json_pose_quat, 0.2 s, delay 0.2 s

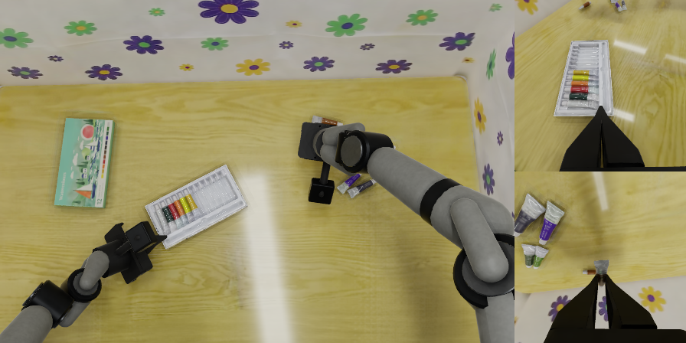R 523 -49 63, 33 1 -94, 14 99 6, 11. L 337 268 25, 37 -68 -63, -88 -47 -2, 0. Camera 231 77 1081, 22 0 -97, -1 -100 0
{"right": {"position": [0.523, -0.049, 0.063], "rotation": [0.165, 0.072, 0.983, 0.017], "gripper": 0.011}, "left": {"position": [0.337, 0.268, 0.025], "rotation": [0.215, 0.773, -0.468, 0.370], "gripper": 0.000}}

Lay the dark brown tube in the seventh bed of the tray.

{"right": {"position": [0.506, 0.002, 0.067], "rotation": [0.171, 0.015, 0.984, 0.039], "gripper": 0.006}, "left": {"position": [0.334, 0.269, 0.021], "rotation": [0.216, 0.777, -0.469, 0.359]}}
